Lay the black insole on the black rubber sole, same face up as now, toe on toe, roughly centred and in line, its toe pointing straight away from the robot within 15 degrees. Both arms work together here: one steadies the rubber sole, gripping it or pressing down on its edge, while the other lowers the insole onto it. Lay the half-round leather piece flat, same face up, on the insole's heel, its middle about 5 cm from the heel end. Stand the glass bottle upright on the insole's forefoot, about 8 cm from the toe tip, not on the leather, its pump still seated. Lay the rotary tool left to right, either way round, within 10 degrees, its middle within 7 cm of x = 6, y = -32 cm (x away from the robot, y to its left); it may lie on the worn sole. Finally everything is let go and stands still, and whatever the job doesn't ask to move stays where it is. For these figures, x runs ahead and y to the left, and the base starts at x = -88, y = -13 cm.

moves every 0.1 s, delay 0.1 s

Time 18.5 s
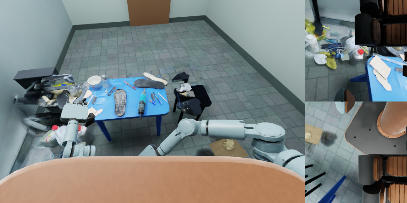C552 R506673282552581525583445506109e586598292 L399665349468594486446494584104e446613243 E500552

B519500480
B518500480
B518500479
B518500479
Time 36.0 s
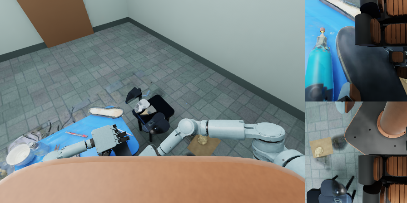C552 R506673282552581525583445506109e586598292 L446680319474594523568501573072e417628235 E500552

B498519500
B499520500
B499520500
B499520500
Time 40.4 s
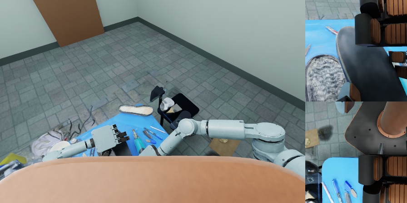C552 R506673282552581525583445506109e586598292 L446680319474594523568501573071e417628235 E500552

B498519500
B498519500
B499519500
B499519500
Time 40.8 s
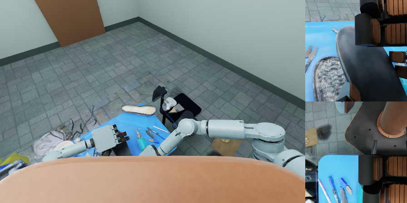C552 R506673282552581525583445506109e586598292 L446680319474594523568501573071e417628235 E500552

B499519500
B499519500
B499515500
B499510500
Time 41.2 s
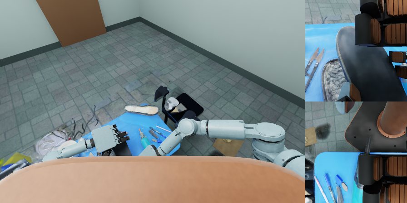C552 R506673282552581525583445506109e587598292 L446680319474594523568501573071e417628235 E500552

hold
hold
hold
hold
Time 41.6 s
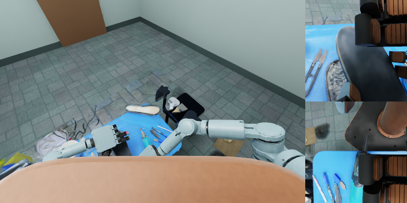C552 R506673282552581525583445506109e586598292 L446680319474594523568501573071e416628234 E500552

L499509495e498501498
L497526482e496501492
L496538471499501500500e494501489
L496531475e495501492
L498513489e498501497
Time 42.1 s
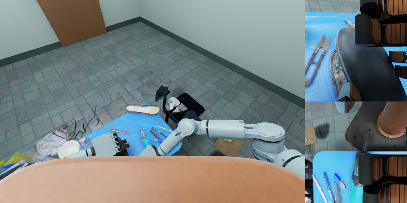C552 R506673282552581525583445506109e586598292 L445692309475594523569501572071e415628231 E500552

L500503498
hold
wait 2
R498503499e498502499
R494510499e490505495
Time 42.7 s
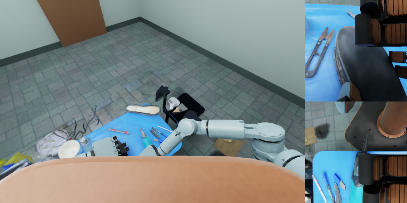C552 R505674282552581525583445506109e584599291 L445693309475594523569501572071e415628231 E500552

R488518498500499500500e481509489
R484523497e473511484
R481523495e469511481
R481521494e468509479
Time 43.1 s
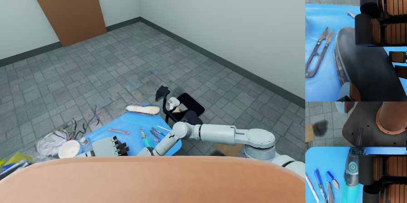C552 R499683282552581526583445507109e576602286 L445693309475594523569501572071e415628231 E500552

R482517494e470506480
R486512495e476504483
R491507497e485502489
R496503498e494501496
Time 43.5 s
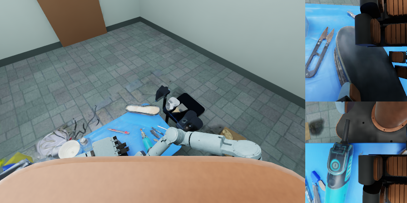C552 R493688280552581526583445507109e567604279 L445693309475594523569501572071e415628231 E500552

hold
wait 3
Re500501500
R500503500e499501498
R500503500e498501498
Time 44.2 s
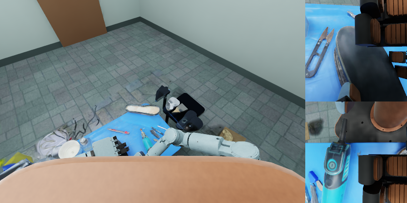C552 R493688280552582525583445507108e565604278 L445693309475594523569501572071e415628231 E500552

Re500501499
hold
hold
hold
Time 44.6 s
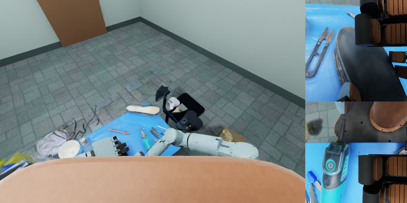C552 R493689280552582526583445507108e565604278 L445693309475594523569501572071e415628231 E500552

hold
L501505499e499501502
L502515498e498501505
L502516498e498501506
L502507498e499501504
L500502499
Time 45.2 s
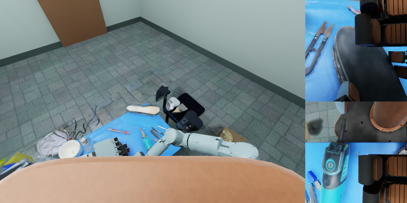C552 R493689280552581526583445507108e565604278 L446697308476594523569500572071e414629232 E500552

hold
hold
hold
hold
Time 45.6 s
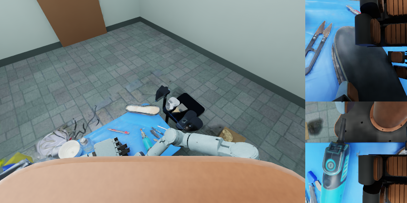C552 R493689280552581526583445507108e565604278 L446697308476594523569500572071e414629232 E500552

L500501500500500500535
L500501500500500500535
L500501500500500500521
L500501500500500500516
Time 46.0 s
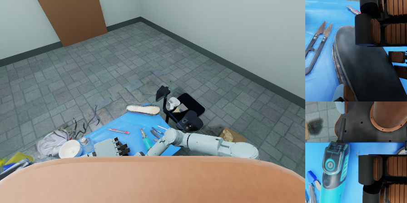C552 R493689280552581526583445507108e565604278 L446697309476594524569500572080e414629233 E500552

L500501500500500500516
L500501500500500500516
L499501500500500500516
L499501500500500501516
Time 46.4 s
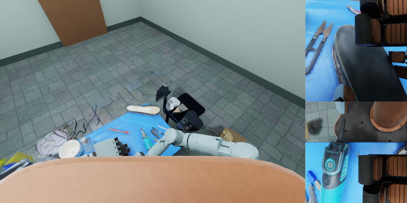C552 R493689280552581526583445507108e565604278 L446697309476594524569499572085e414629233 E500552

L500500500500500501513
L500501500500500500506
L500501500
hold
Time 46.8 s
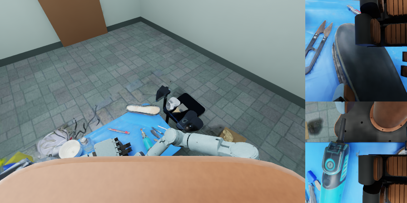C552 R493689280552582526583445507108e565604278 L446697308476594523569500572098e414629232 E500552

L499496500e500500498
L498485501e502500493
L498475500e503499489
L498469499e504498486
